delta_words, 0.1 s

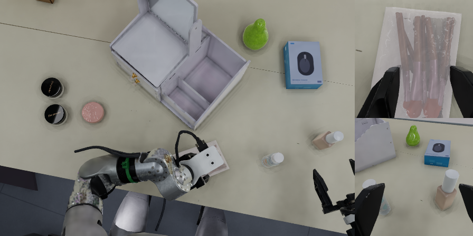R 329 702 50, -26 29 92, 96 7 26, 80. L 59 841 66, 42 87 24, 49 1 -87, 49. Camera 853, 0 98 22, 100 0 0

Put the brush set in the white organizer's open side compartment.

R right 0 L left 2 up 24 away 3 tipaway 3 tipright 5 close 42
